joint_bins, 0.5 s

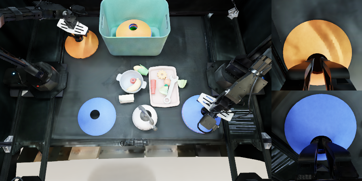R joints 49 -15 52 0 46 -1, -184 -320 47, -9 7 -99, 62 78 0, 7. L joints 54 -7 45 3 46 -19, 229 316 48, 11 -3 -99, -33 -94 -1, 10. Camera -318 18 814, 31 -1 -95, -1 -100 1

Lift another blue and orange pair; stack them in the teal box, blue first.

127 122 128 129 128 126 181 128 123 128 128 131 128 182
